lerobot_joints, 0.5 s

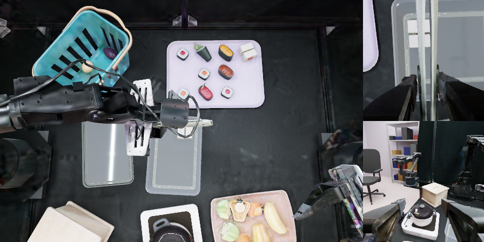R joints 21 -56 70 1 -14 0, -108 -197 300, -37 93 0, 93 37 3, 55. L joints 15 0 21 -11 43 26, 89 50 158, -1 -44 -90, -100 3 0, 14. Camera -4 -1 707, 18 1 -98, 1 -100 -1
{"right_j1.pos": 21.4, "right_j2.pos": -55.9, "right_j3.pos": 69.8, "right_j4.pos": 0.9, "right_j5.pos": -14.1, "right_j6.pos": -0.3, "right_grip.pos": 100, "left_j1.pos": 15.3, "left_j2.pos": -0.1, "left_j3.pos": 21.2, "left_j4.pos": -11.3, "left_j5.pos": 43.5, "left_j6.pos": 25.7, "left_grip.pos": 26}

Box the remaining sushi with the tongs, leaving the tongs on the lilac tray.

{"right_j1.pos": 21.4, "right_j2.pos": -55.9, "right_j3.pos": 69.8, "right_j4.pos": 0.9, "right_j5.pos": -14.1, "right_j6.pos": -0.3, "right_grip.pos": 100, "left_j1.pos": 11.0, "left_j2.pos": 26.4, "left_j3.pos": -16.3, "left_j4.pos": -11.6, "left_j5.pos": 54.9, "left_j6.pos": 27.5, "left_grip.pos": 0}
